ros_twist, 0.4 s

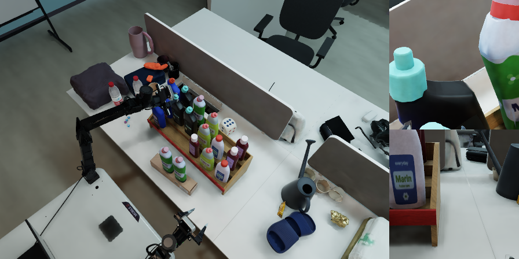R 249 -309 175, 100 -3 -3, -3 -100 2, 88. L 559 178 356, 92 -26 -29, -35 -86 -37, 32. Camera 46 -476 1364, 37 37 -85, 71 -70 1

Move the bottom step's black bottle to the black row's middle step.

right_twist: {linear: {x: 0.000, y: 0.000, z: 0.000}, angular: {x: 0.00, y: 0.00, z: 0.00}}
right_gripper: {position: 0.088}
left_twist: {linear: {x: 0.000, y: 0.000, z: -0.031}, angular: {x: 0.00, y: 0.02, z: 0.00}}
left_gripper: {position: 0.000}
